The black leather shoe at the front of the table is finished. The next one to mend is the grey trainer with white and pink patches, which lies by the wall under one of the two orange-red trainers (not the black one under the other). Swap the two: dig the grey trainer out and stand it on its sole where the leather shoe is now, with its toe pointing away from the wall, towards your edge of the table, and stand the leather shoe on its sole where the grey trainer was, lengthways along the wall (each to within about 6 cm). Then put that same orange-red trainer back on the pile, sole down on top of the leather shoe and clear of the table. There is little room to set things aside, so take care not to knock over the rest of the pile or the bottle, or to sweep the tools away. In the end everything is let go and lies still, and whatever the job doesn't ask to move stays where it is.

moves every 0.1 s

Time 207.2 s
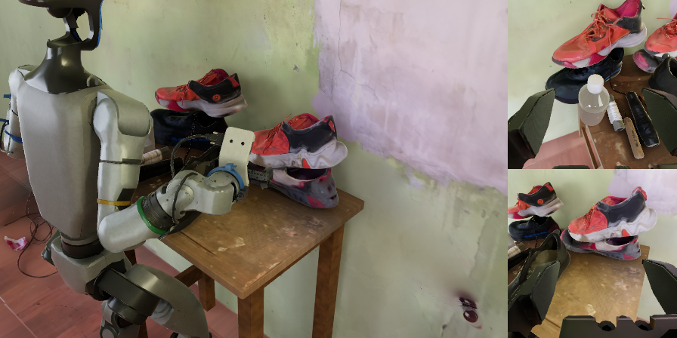C533 R496640475527526593595507470082e444648435 L406644575587528540544493410082e370653520

R510501507500503496500
R520502514501506491500
R533502524500510486491
R540501530500513484491e514511521
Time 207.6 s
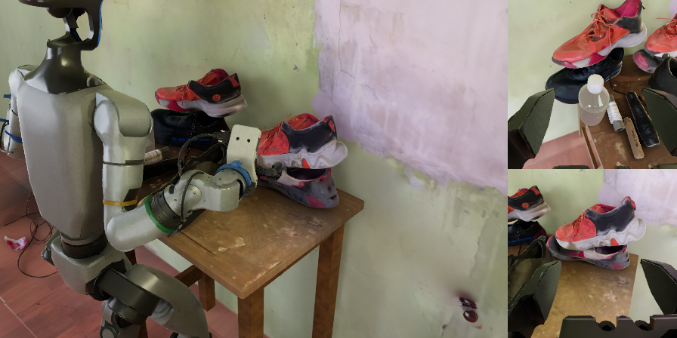C533 R503640481537521591593498463076e447650440 L406644575587528540544493410082e370653520

R545499536498515484489e519509524
R546498540497516485494
R545495543495518488491
R543494543493519491494
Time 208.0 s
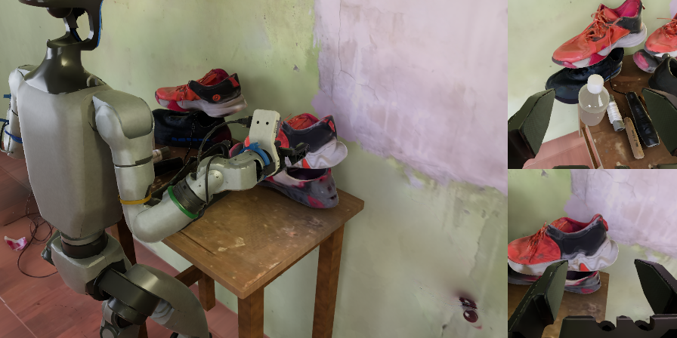C533 R519638495557515580582482445065e455653450 L406644575587528540544493410082e370653520

R537493540491519496491
R533493537490519499494
R525493532489519503491
R520494529488519505494
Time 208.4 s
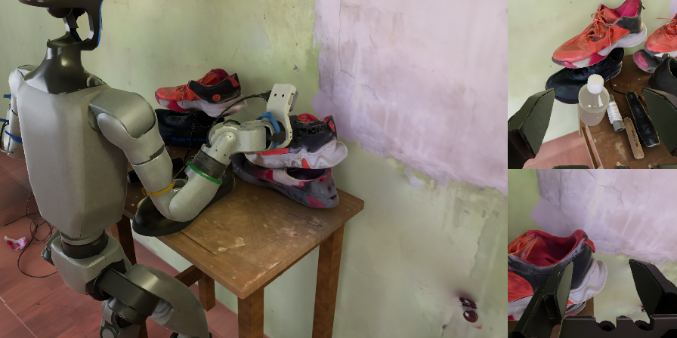C533 R531635508573522564568475431054e466650463 L406644575587528540544493410082e370653520

R512496523487518507492
R507498520486518509494
R500500515486517510491
R495502511485517511494
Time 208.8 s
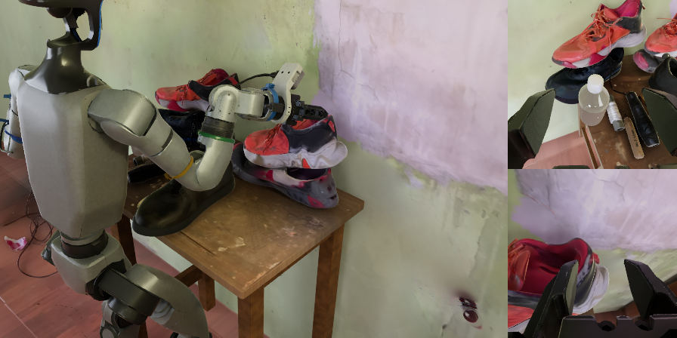C533 R533634516580539545557471423044e474642478 L406644575587528540544493410082e370653520

R490503507484517511500
R489500503484518510500
R488499496483516508500
R487499493482514508500
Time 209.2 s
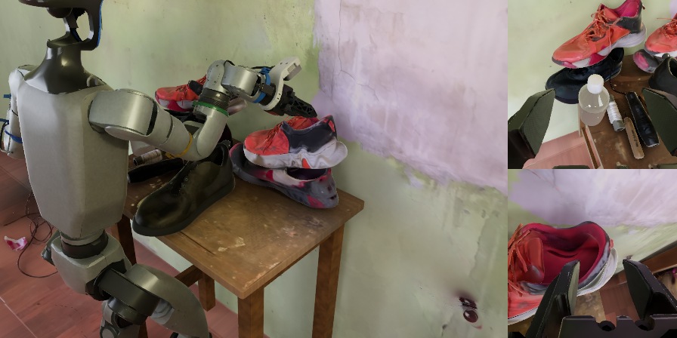C533 R528637518578558524550466420043e471636492 L406644575587528540544493410082e370653520

R501504494488510503500
R512508500494504500500
R513503504
R503498511502497498500e497498504
